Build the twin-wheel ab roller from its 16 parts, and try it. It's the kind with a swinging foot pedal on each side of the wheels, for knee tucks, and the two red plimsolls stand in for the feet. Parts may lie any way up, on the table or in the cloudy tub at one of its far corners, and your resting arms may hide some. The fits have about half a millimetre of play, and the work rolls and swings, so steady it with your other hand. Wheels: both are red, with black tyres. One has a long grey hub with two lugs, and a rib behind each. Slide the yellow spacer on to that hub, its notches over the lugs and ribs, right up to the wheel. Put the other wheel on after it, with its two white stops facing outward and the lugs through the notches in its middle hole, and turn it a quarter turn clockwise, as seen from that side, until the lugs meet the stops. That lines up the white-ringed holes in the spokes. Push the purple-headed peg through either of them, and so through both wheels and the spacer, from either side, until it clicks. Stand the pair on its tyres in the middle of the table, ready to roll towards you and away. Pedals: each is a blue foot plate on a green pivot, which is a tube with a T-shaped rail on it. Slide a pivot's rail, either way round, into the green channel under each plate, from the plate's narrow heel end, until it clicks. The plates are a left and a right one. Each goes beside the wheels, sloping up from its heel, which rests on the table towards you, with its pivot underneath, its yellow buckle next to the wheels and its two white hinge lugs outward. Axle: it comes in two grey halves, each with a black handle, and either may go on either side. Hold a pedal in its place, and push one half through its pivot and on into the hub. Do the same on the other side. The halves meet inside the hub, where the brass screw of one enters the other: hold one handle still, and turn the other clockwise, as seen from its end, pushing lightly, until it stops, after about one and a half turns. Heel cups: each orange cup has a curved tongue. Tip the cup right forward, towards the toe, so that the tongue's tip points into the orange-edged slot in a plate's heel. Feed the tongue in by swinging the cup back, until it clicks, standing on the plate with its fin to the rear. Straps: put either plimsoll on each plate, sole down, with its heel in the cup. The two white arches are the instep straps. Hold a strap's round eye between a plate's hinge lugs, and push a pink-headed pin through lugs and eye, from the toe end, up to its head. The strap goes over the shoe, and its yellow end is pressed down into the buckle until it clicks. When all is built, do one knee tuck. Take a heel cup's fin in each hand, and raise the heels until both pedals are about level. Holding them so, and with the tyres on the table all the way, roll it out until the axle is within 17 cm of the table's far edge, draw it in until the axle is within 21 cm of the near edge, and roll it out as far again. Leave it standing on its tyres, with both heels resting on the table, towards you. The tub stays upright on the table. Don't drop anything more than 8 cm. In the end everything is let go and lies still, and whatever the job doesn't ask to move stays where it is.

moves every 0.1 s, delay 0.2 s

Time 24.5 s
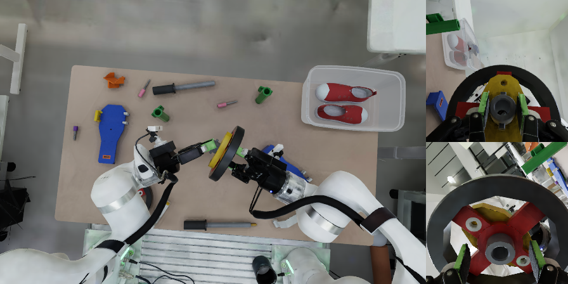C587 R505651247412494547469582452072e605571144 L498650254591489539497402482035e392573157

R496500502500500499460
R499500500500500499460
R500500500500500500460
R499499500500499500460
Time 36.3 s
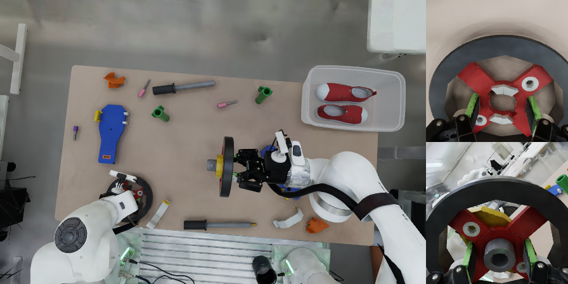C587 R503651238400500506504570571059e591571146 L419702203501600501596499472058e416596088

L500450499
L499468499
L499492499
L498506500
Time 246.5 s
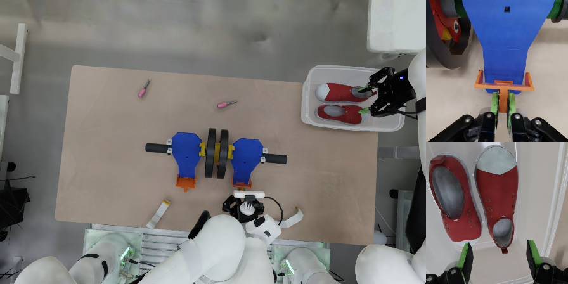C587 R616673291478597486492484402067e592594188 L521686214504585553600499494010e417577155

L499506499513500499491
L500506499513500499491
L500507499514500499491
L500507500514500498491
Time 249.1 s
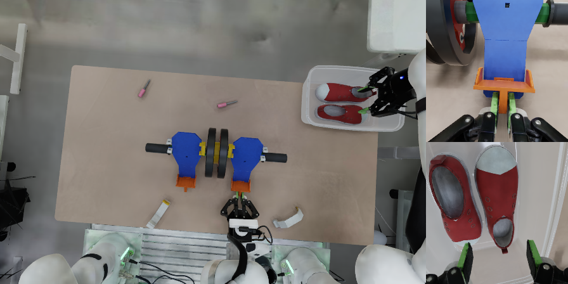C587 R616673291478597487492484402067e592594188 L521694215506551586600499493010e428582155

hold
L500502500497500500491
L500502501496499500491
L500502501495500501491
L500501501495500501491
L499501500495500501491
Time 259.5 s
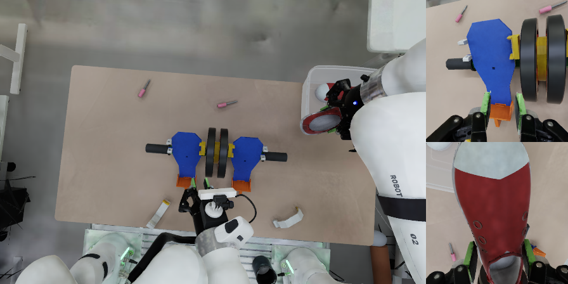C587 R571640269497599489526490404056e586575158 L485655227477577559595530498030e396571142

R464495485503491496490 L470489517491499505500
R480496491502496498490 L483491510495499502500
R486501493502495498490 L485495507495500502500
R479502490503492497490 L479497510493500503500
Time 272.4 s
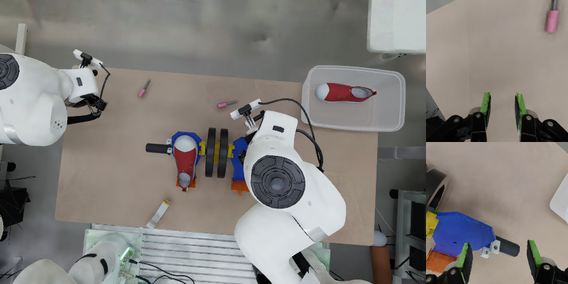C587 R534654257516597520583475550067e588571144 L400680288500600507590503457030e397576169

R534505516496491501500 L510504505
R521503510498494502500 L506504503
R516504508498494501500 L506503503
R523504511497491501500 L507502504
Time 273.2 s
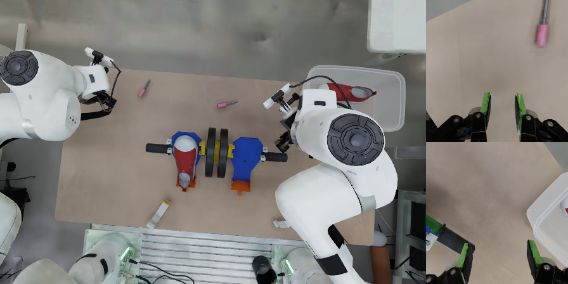C587 R556656267511598515570481569067e591571146 L406683291500600507590503457030e401578173

R534507516498491503500 L509504505
R521504510499494502500 L506504504
R517504510499494502500 L506503503
R521507512499491501500 L507502504
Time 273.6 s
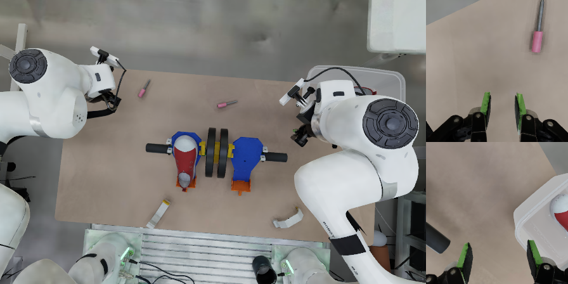C587 R566658272508599514562484577067e591572148 L408684293500600507590503457030e403579175

R534508517499491502500 L510504505
R520505511500494502500 L507504504
R516505510500494502500 L506503503
R523507512500492502500 L507502504
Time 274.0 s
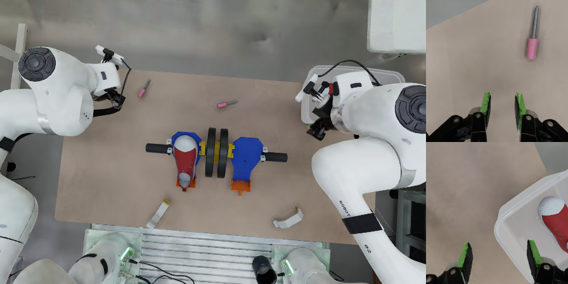C587 R576661277505599514553486584067e591573152 L412685294500600507590503456030e405581176

R534509516500492502500 L509504505
R520505511500494502500 L507504503
R515506510501494501500 L506503503
R523508513501492501500 L507502504
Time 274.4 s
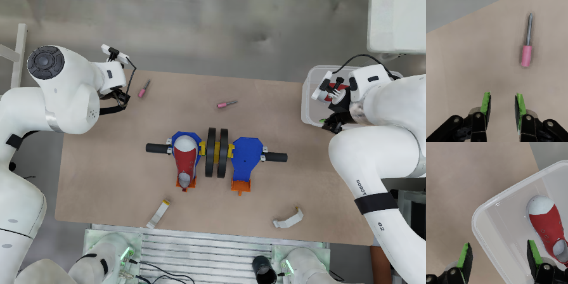C587 R586664282502599514544487589067e590574156 L414687296500600507590503456030e407582178

R534511516501492502500 L509504505
R521506511501495502500 L506504503
R516506510502494501500 L506502503500500499500
R522508512502492501500 L507502504
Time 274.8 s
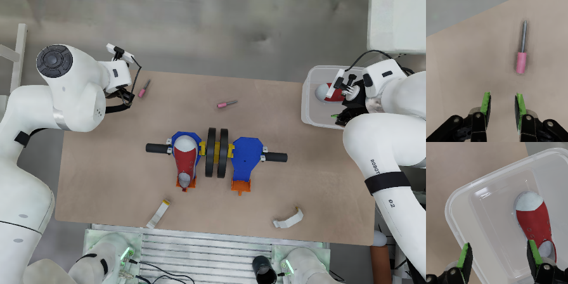C587 R597667287499599515535487593067e589576161 L417688297500600507590503456030e409583179

R533513516502492501500 L509504505499500499500
R521508512501495501500 L506504504
R515506511502495501500 L506502504
R522507512503492501500 L507502503500500499500
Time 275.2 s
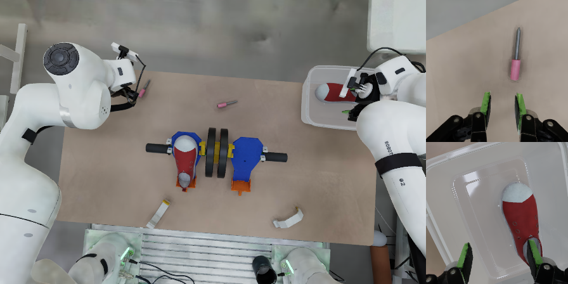C587 R607671292497599516526485595067e589579166 L420689299501600506590501457030e410584181

R532511514503492501500 L509504504
R520509511502495501500 L505504503
R511505510501496501500 L504502503
R512504509501496501500 L504501502500500499500
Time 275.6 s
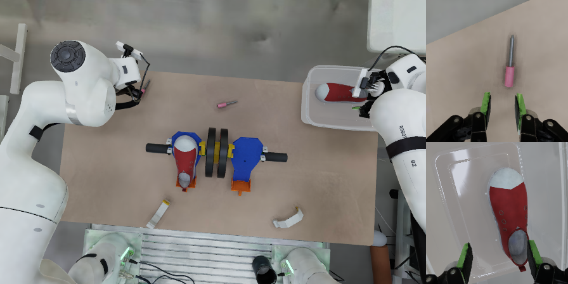C587 R616675297494598519516482597067e590582172 L423691300502600506590501456030e412586183

R517505508501496501500 L504502503
R512504506502496501500 L503503502
R507502505501497500500 L503501502
R507502504 L503500501
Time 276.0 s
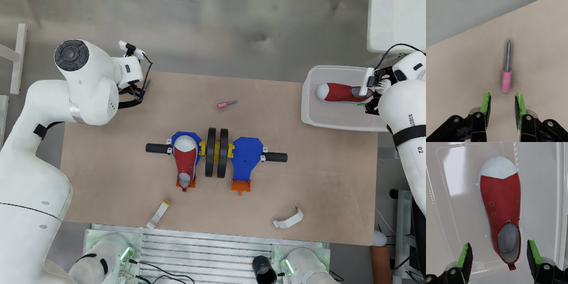C587 R621677300492598520510481598067e590584176 L425691301502600506590500456030e412587183

R507502505501499500500 L502501501500500499500
R506502504501498501500 L501502501
R507501504 L501501502
R506502503501498501500 L502501502
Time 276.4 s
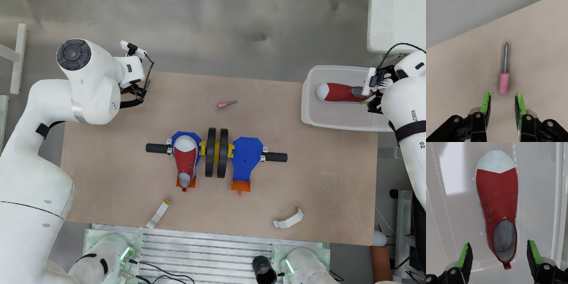C587 R624678301492598520508480598067e591585178 L426692301503600506590500456030e413587184

R503501503 L502501501
hold
hold
hold
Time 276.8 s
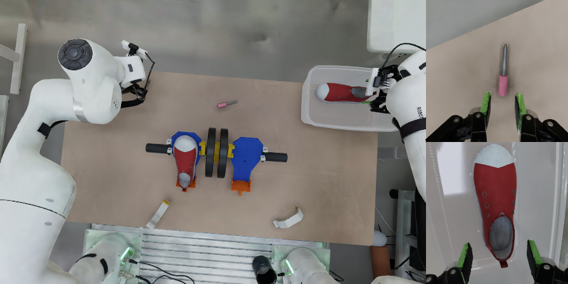C587 R626679302491597520506480598067e592586179 L426692302503600506590500456030e413587184

hold
hold
hold
hold
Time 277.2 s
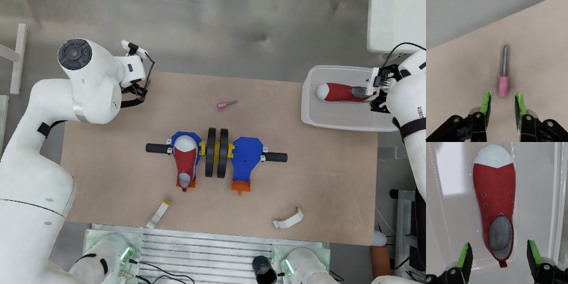C587 R626679302491597521506480598067e592587179 L426692302503600506590500456030e413588185

R500510501 L500505500
R500521503 L500511500
R500526505500501500500 L500514501
R500522505 L501513502
R499514503 L501509501
R499512503 L500509501
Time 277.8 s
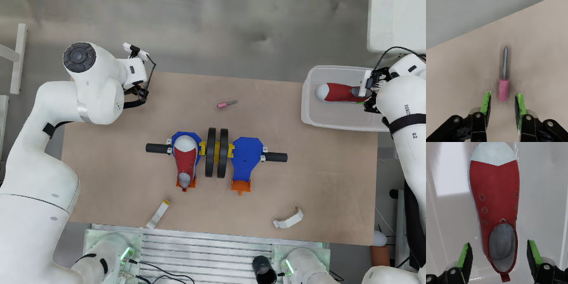C587 R626688303491597521507480598067e591589182 L426697302503600506590500457030e414589186

R498512503 L500509501
R498512503 L500508501
R499512503 L500507501
R499512504 L500507501
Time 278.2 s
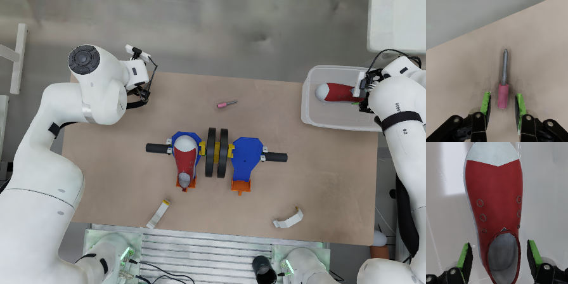C587 R625693304491597521507480598067e591591185 L426700302503600506590500457030e415590187

R499507503500500500460 L500506500500500500470
R499501502500500500460 L500503500500500500470
R499498500500500500460 L500500500500501500473
R499499499500500500460 L500499500500501500482
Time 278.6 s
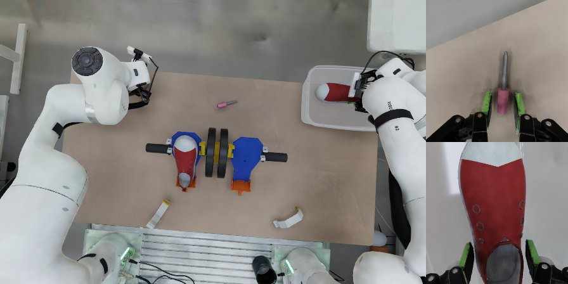C587 R625696305491597521507480598058e591593186 L426702302503600506590500457018e415591188

R500501499500500500460 L500499500500500500488
R500501499500500500460 L500500500500500500488
R500501499500500500460 L500500500500500500488
hold
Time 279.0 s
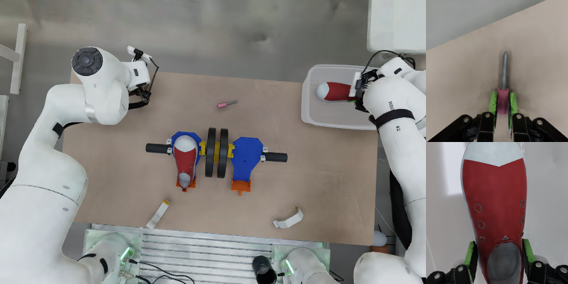C587 R625696305491597521507480598056e591593186 L426702302503600506590500456012e415591188

hold
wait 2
R500493499 L500492500
R500485499 L500485500
R499469500 L499470499
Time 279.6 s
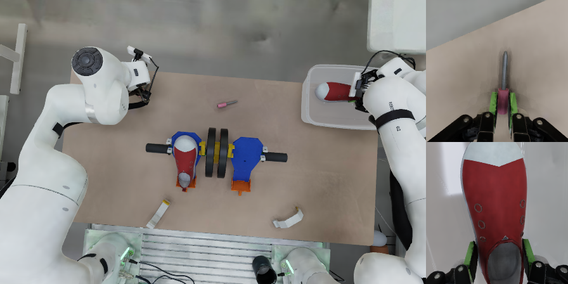C587 R625696305491597521507480598056e591592185 L427701303504600506590500456012e414590187

R499458501 L498463499
R500452500 L499455499
R500452500 L499454499
R500450500 L499453499
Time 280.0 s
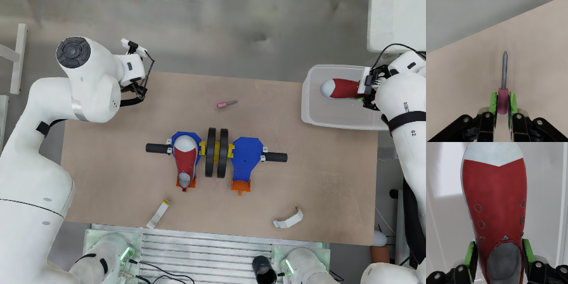C587 R625681305491597521507479598056e592588182 L427686303504600506590499456012e412586184

R499450500 L498453499
R500470500 L498474500
R501491500 L499494500
R501503501 L500507501
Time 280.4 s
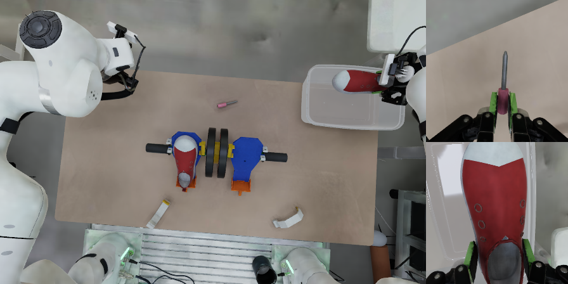C587 R625663305490597521507480598056e593586178 L426667302504600506590499456012e409584180

R500499502 L501502501
R499495501
R500498500
hold
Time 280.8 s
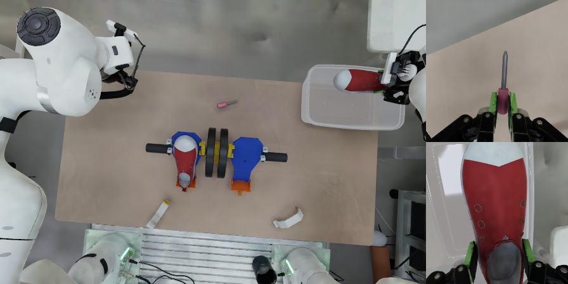C587 R625664305491597521507480598056e593585178 L426669302504600506590499456012e409584180

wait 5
R490491492498506499490 L500501501499483499490
R480483485497511498490 L500501500498466498490
R477482483497510498490 L501500500498470498490
R481484482497510499490 L502499500499470498490
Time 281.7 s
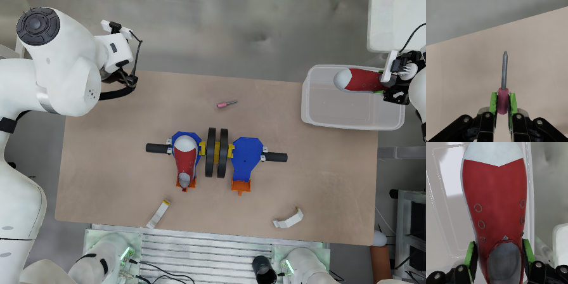C587 R621660303494598519515482597056e592584176 L426670302503600506598498481012e409584180

R484486482496512498490 L500499500499464498490
R481484484497510498490 L500500500499470498490
R479484483497510498490 L502499501498470498490
R482486482497512498490 L501499501498463498490
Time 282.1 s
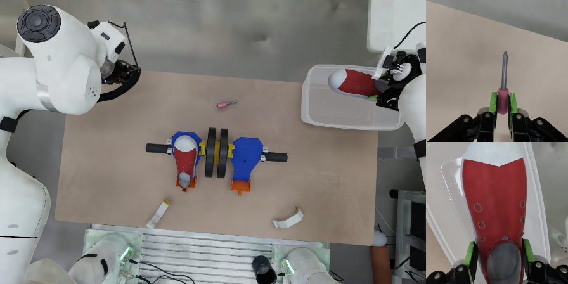C587 R612653296498599516530486594056e590579168 L426669302503600506596495528012e411584181

R482486484497510497490 L501499500498470499490
R479486483498510497490 L502500499499470498490
R480488481499512497490 L500500500499463497490
R481489484500509498490 L500500500499471498490
